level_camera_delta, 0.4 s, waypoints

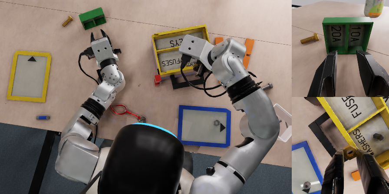R 143 820 238, -29 95 8, 40 5 91, 17. L -147 882 358, -34 17 92, 94 0 35, 25. Camera 920, 0 98 18, 100 0 0

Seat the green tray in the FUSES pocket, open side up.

R558506475504529500483 L505498500501500501499
